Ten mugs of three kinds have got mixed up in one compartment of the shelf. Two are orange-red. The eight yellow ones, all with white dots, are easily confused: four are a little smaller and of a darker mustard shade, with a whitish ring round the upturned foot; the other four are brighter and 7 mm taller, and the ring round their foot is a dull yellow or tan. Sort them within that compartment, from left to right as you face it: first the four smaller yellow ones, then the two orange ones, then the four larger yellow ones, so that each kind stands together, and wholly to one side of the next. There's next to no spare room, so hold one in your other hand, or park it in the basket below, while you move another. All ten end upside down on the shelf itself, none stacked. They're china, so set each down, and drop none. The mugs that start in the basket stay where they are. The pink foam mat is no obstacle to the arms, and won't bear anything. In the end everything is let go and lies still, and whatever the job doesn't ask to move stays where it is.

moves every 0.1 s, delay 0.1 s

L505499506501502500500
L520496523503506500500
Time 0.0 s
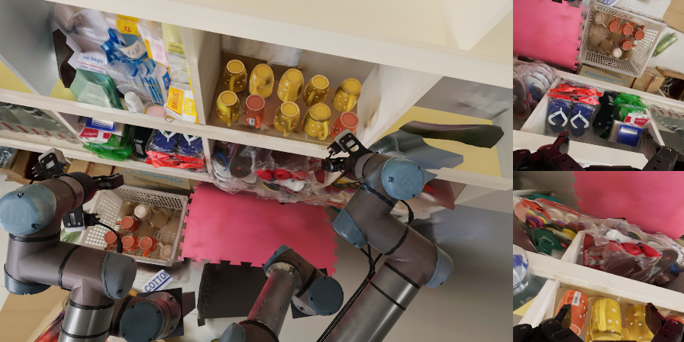C569 R568693337498587550401504488087 L400695320495587549400500491087

L543492547506512500500
L574489572510519499500
L606485591514526498500
L592488575512522499500
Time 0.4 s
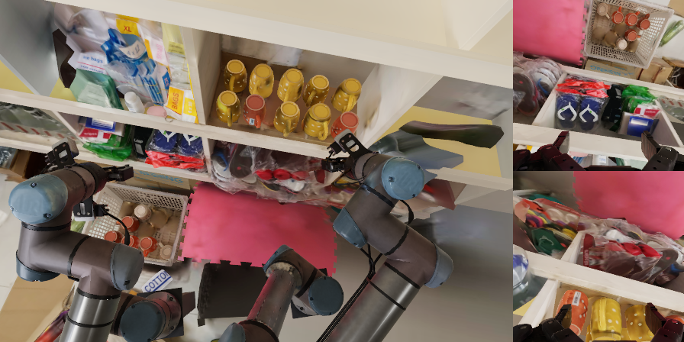C569 R568693337498587550401504488087 L409694330500585553400500500087

L616488579514525498500
L589492556510519498500
L614492559512523497500
L637492557514526496500
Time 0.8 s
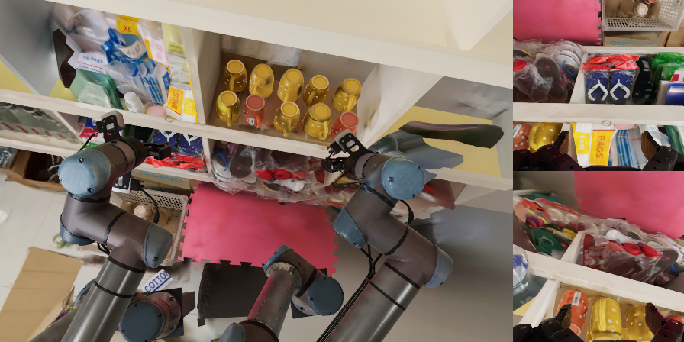C569 R568693337498587550401504488087 L434691348513579560402501519087

L615494544512522497500
L631495539513524496500
L632497530512523496500
L604498520510518496500
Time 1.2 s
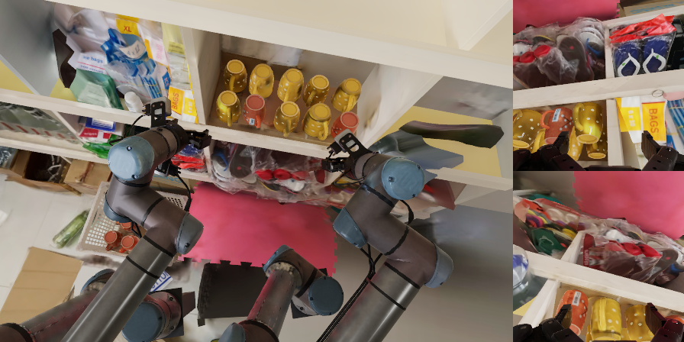C569 R568693337498587550401504488087 L464690359527572564407501538087

L598499514509517496500
L575499508507513497500
L553499504505509498500
L534499502503505499500
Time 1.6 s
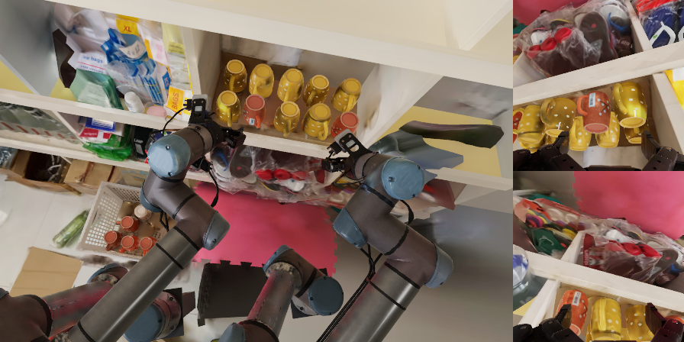C569 R568693337498587550401504488087 L490689363539565565415500552087

L519499501501503499500
L509499500
L504499501
L502499500
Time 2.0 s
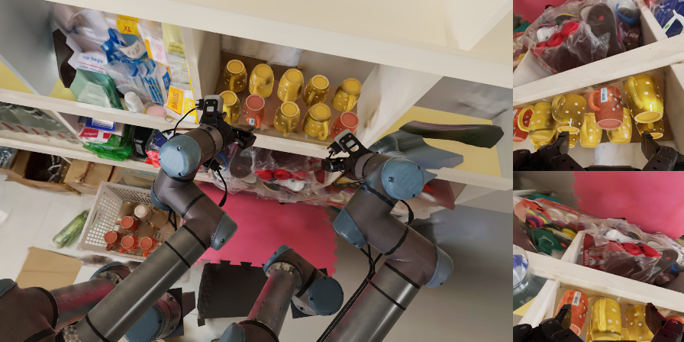C569 R568693337498587550401504488087 L494689363541565564416500554087

hold
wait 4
L504503506500502501500
L514509522499509502500
L526517543498518502500
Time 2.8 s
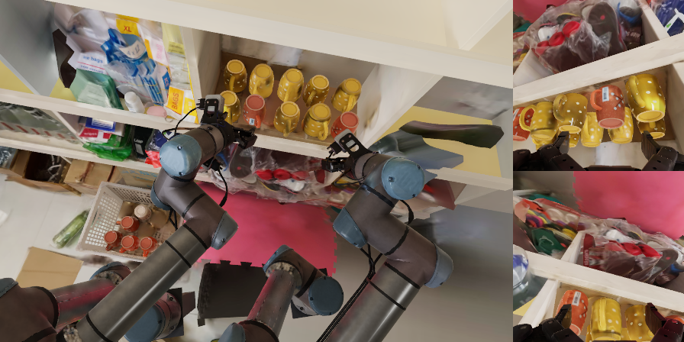C569 R568693337498587550401504488087 L495689363542565564416500555087

L533527566498526502500
L533534581499532500500
L527537584501532499500
L517533572502527498500
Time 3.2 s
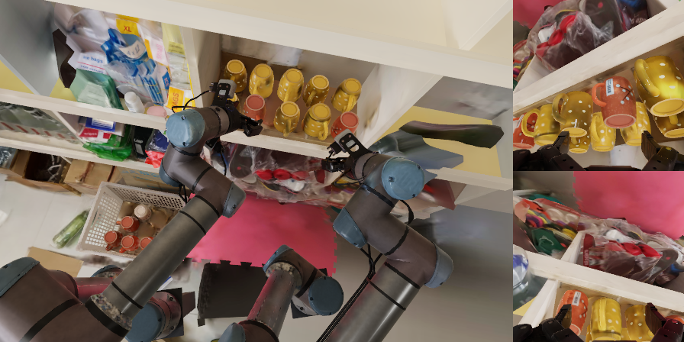C569 R568693337498587550401504488087 L503695376552566554428500570087

L509524551502518498500
L503516531502511498500
L500509517501506499500
L499505508
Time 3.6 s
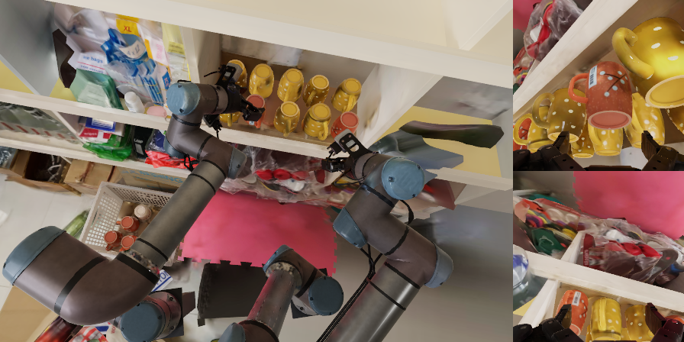C569 R568693337498587550401504488087 L507701390562565544442500581087

L499502504
L499501502
hold
hold
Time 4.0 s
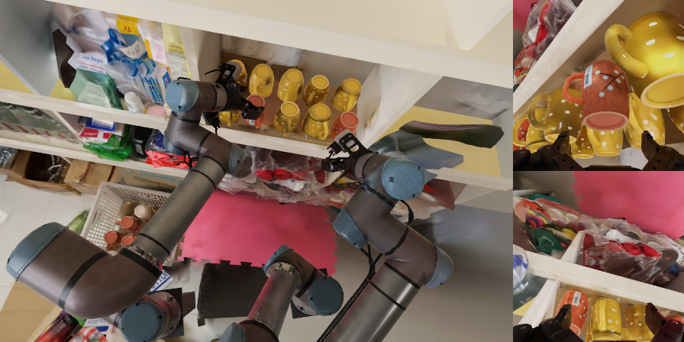C569 R568693337498587550401504488087 L507702391563564543444500583087

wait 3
L502505501
L503510503
L505513504
L506516505
L507516505
L508516505
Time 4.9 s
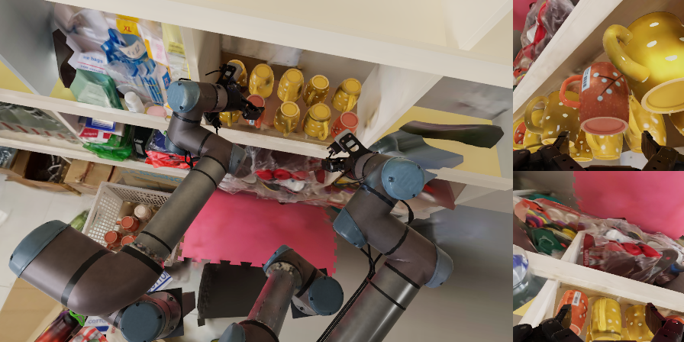C569 R568693337498587550401504488087 L507704392563564543444500583087

L508516505
L508516505
L507515504
L505515503
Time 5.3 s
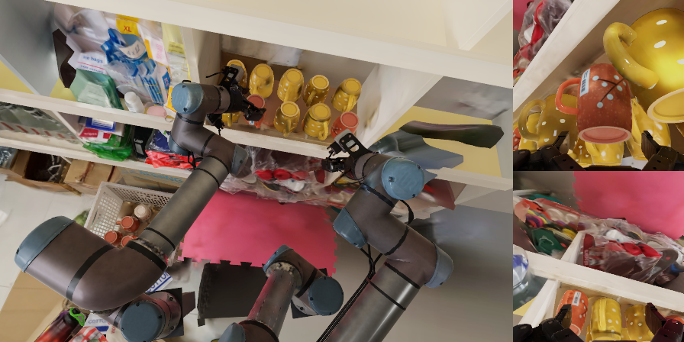C569 R568693337498587550401504488087 L509708394563564543444500583087

L504512502
L502510501
L502507500500499500460
L501504500500499500460
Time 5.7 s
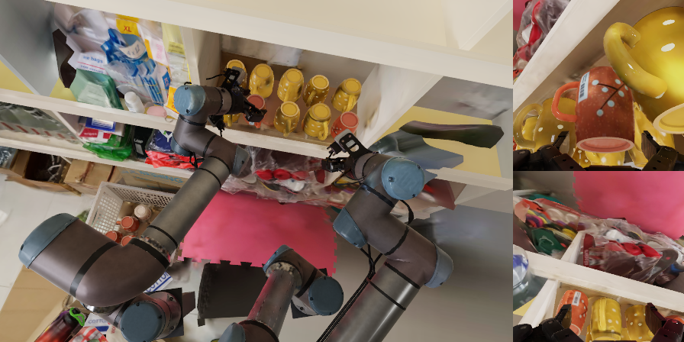C569 R568693337498587550401504488087 L510711394563564543444500583087

L501503500500499500460
L501502500
L501501500500500500460
L501501500500500500460
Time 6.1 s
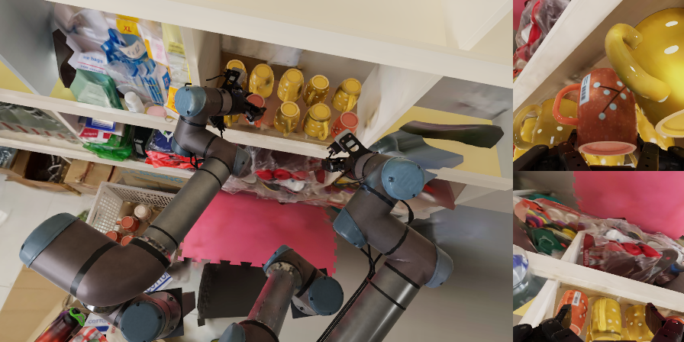C569 R568693337498587550401504488087 L510711394563564544443500582064

L501501500500500500460
L501501500500500500460
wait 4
L500493499
L500485499
L499467495
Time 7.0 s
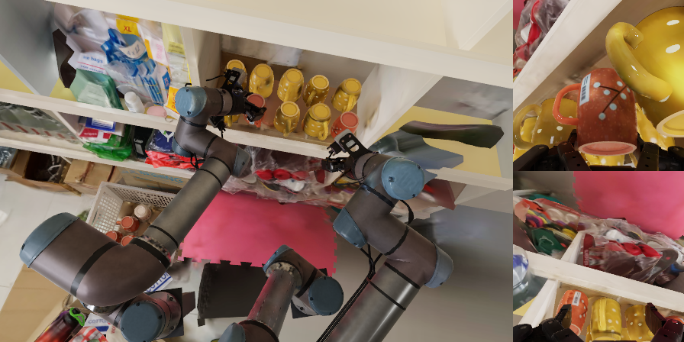C569 R568693337498587550401504488087 L510711394563564544443500582064

L498450492
L496433476
L493426462
L491426445
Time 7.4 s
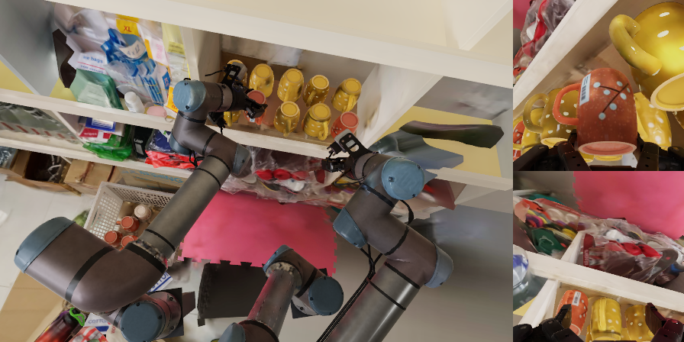C569 R568693337498587550401504488087 L510702392563565543443501582064

L492443453
L490446445
L489449439
L488445431
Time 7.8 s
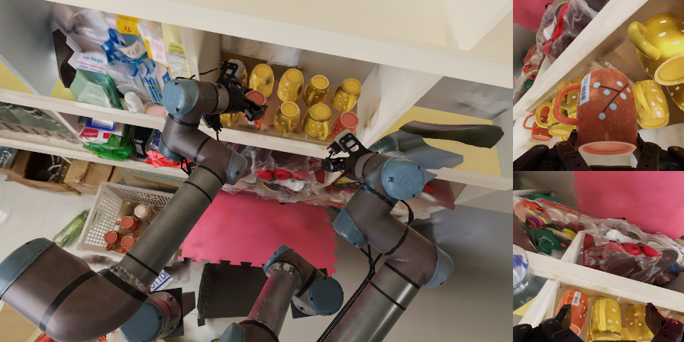C569 R568693337498587550401504488087 L508686379563565543443500582064

L490455444
L492468460
L495480476
L497489487
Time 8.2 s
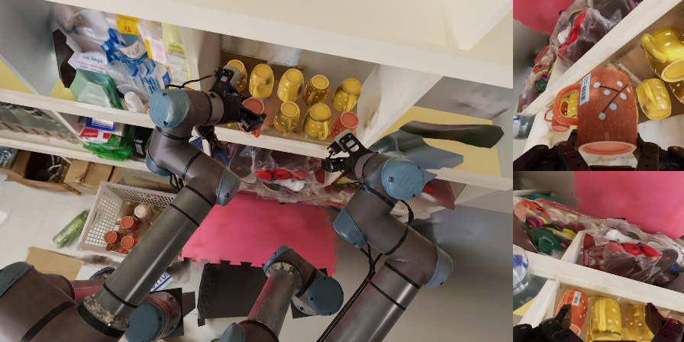C569 R568693337498587550401504488087 L505677366563565543443500582064

L498493493
L498495497
L499496498
L499498500
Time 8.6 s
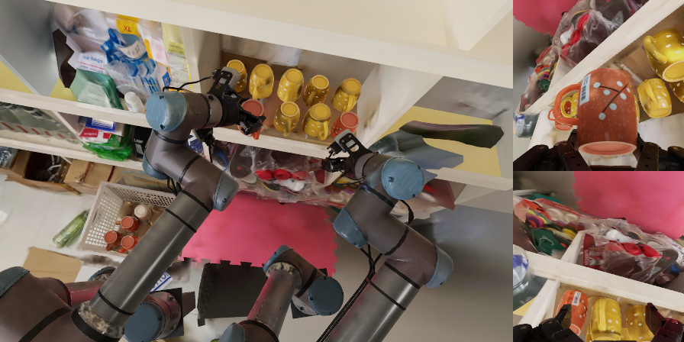C569 R568693337498587550401504488087 L505676365563565543443500582064

hold
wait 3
L485498499500497500490
L446496491500488500490
L396495478500477501490
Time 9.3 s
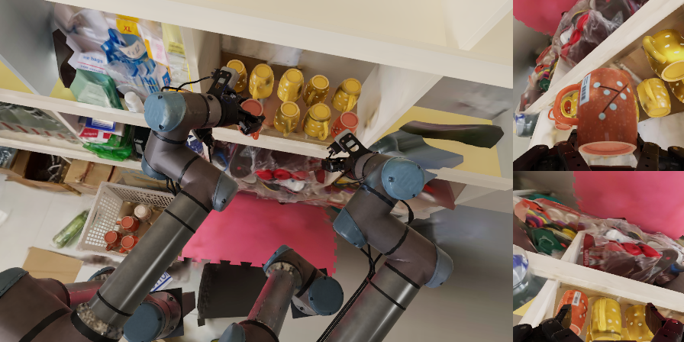C569 R568693337498587550401504488087 L504675364563564544442500582064

L348498460499465501490
L368501463499470501490
L403502470499477500490
L396508462500475500490
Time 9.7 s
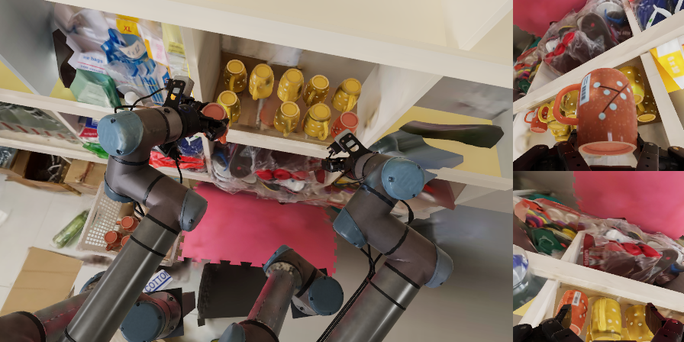C569 R568693337498587550401504488087 L475673359551565557426500567064

L390512455500473500490
L396514454500474500490
L421512464500480500490
L450509476500487500490
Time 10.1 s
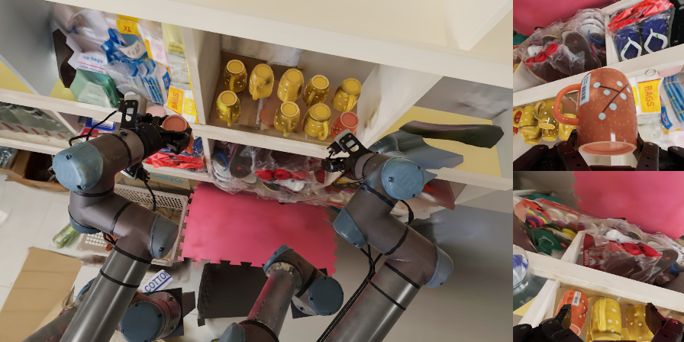C569 R568693337498587550401504488087 L451675350539564566414500551064

L473506486500492500490
L487504493500496500490
L493503496
L497503499
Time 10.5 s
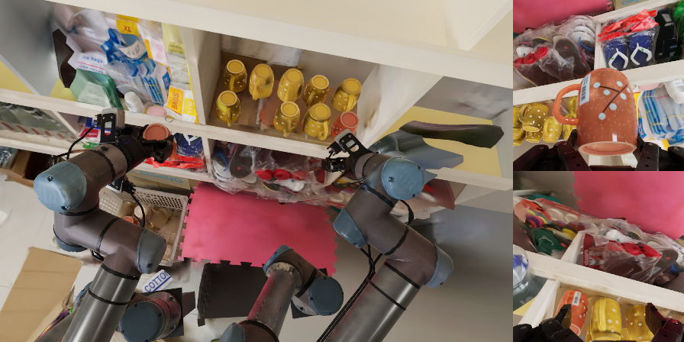C569 R568693337498587550401504488087 L441677345533564569410500543064

hold
hold
L502500501
L503499501
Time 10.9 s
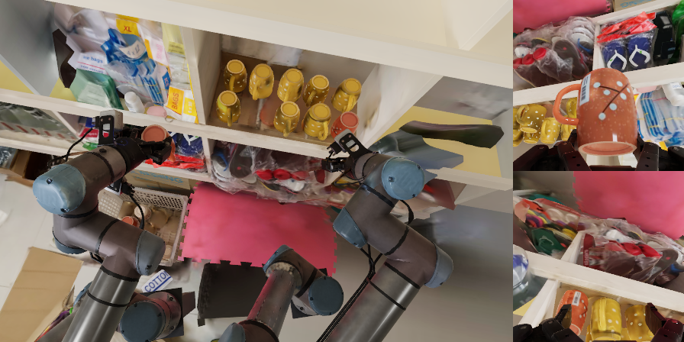C569 R568693337498587550401504488087 L440677345532564569409500542064

L502499501
L502499501
L502498501
L502498500
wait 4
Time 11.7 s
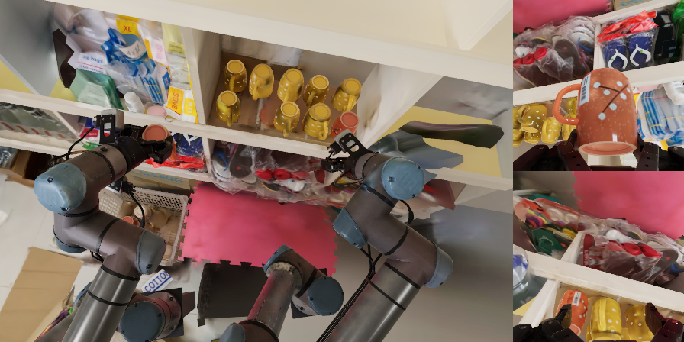C569 R568693337498587550401504488087 L441677346533564569410500543064

hold
R501499504
R505498515502500500500
R509496532504501500500
R513494552506501500500
R515494572509502500500
R515496591511502500500
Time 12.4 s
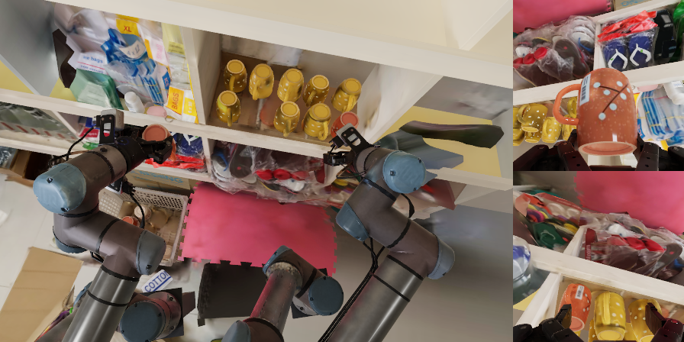C569 R570692344498585552401505488087 L441677345533564569410500543064

R511499606513502501500
R505504616515502502500
R496510621516501503500
R487515621516501504500
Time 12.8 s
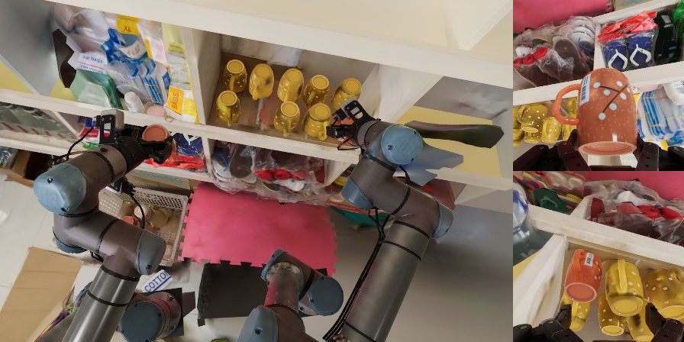C569 R574692371499578562401505491087 L441677345533564569410500543064

R479520615515500505500
R473523605514500506500
R470524592513500506500
R471522574511500505500
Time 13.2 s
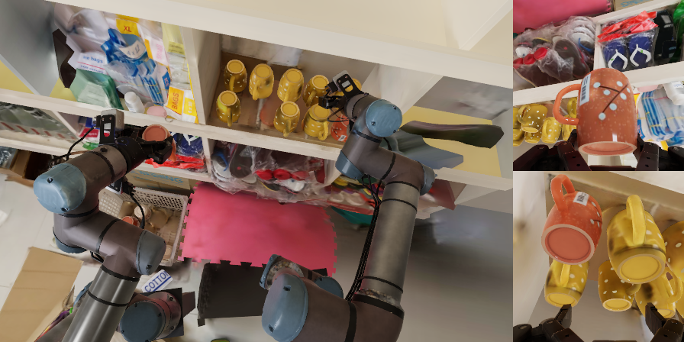C569 R570696396496571570400503492087 L441677345533564569410500543064

R477518554508500504500
R484512534505500503500
R490507520503500502500
R495503510
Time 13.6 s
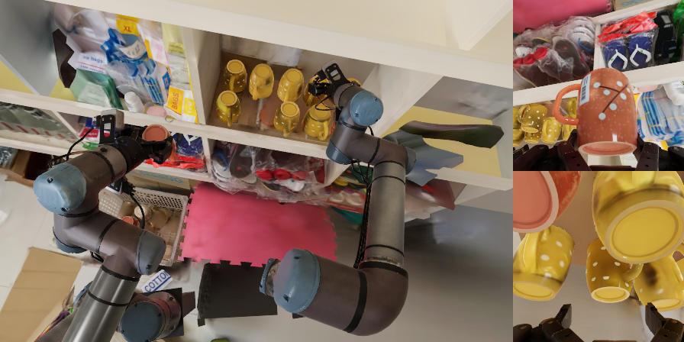C569 R565701410494565575400500492087 L441677345533564569409500543064

R497501505
R499500503
hold
hold
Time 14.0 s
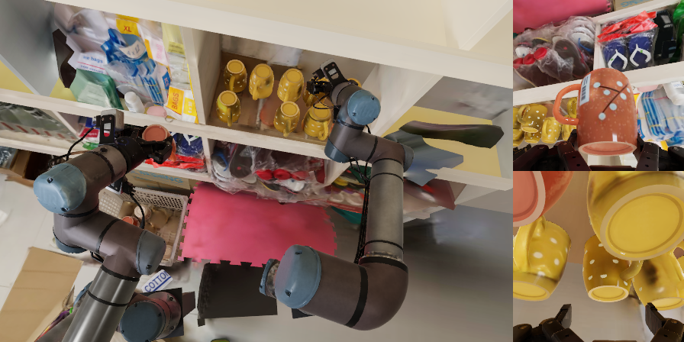C569 R564701412494565576400500492087 L441677345532564569409500542064

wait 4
R499505502
R498510504
R498514507
R498518508
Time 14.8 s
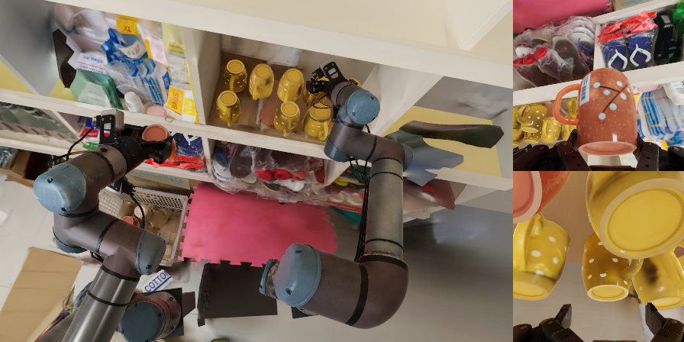C569 R564702413493564576400500492087 L441677345532564569409500542064

R498519509
R499520510
R499520510
R499520510
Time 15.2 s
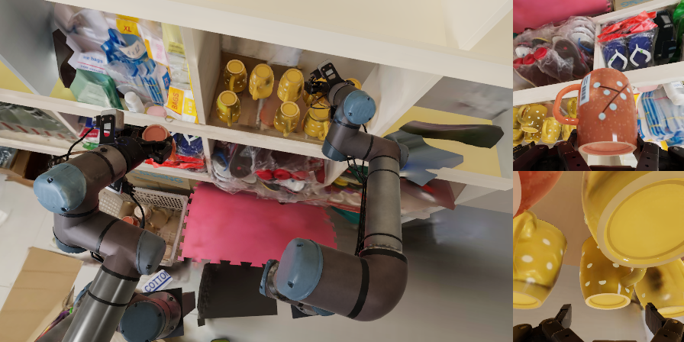C569 R564706415493564576400500492087 L441677345532564569409500542064

R499518508
R499517506
R500513504
R500511502
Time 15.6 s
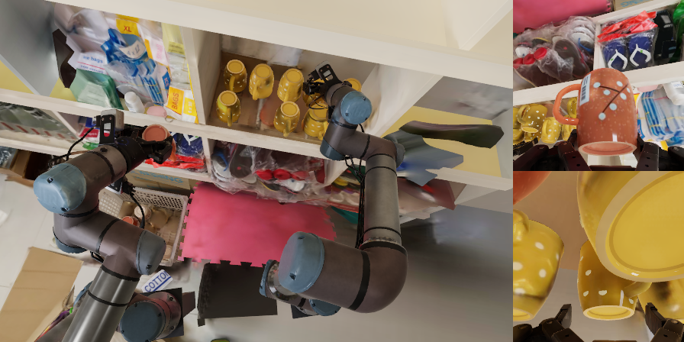C569 R563710417493564576400500492087 L441677345532564569409500542064

R500507501500499500460
R500505500500499500460
R500504500500499500460
R501503499
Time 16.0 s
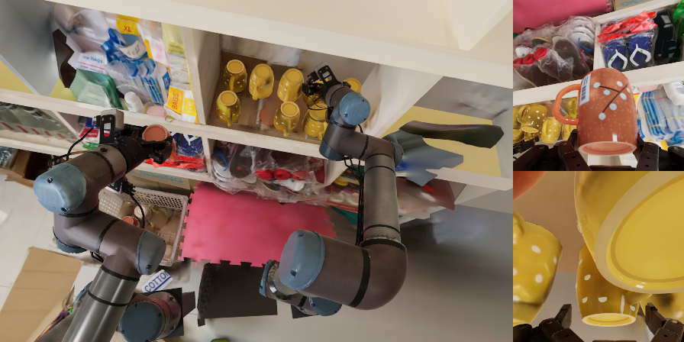C569 R563711418493564576400500491083 L441677345532564569409500542064

R501502499500500500460
R501501499500500500460
R501501499499500500460
R501501499499500500460
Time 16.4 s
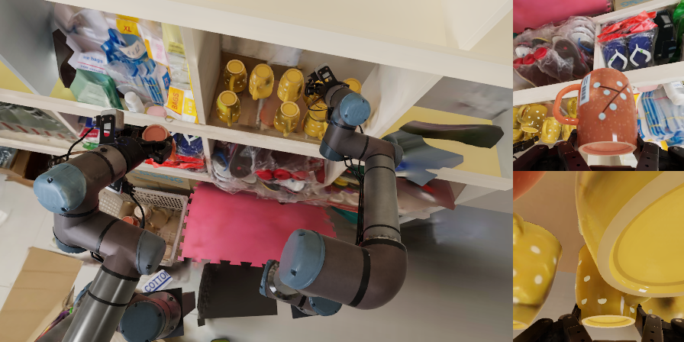C569 R563712418492564577400500491061 L441677345532564569409500542064

R501501499499501500460
hold
hold
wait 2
R500493500
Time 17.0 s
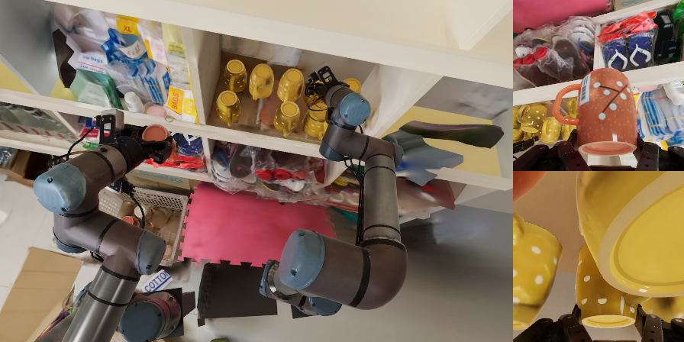C569 R563712418493564576400500491061 L441677345532564569409500542064

R500485500
R500461500
R500436500
R499416500
R499430499
